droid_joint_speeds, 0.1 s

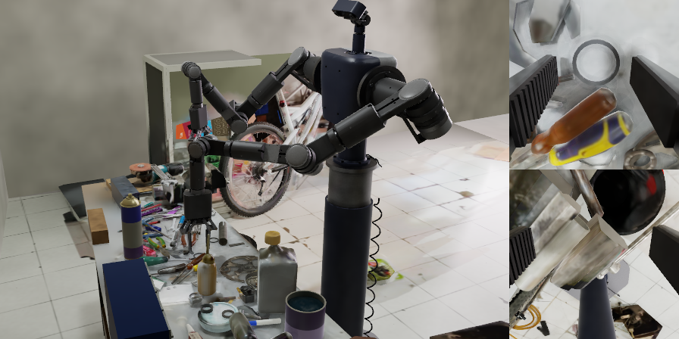R joints -53 67 94 -103 26 145 48, 447 -429 188, -7 1 -100, -72 -70 5, 75. L joints -142 -111 140 -38 -27 87 44, 605 89 39, 2 1 -100, -100 1 -2, 52. Camera 994 1675 901, -32 -88 -34, -94 35 0

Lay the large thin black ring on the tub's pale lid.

[0.00, 0.00, 0.00, 0.00, 0.00, 0.00, 0.00, 0.00, -0.01, 0.00, -0.01, 0.04, -0.01, -0.01, 0.01, 0.28]
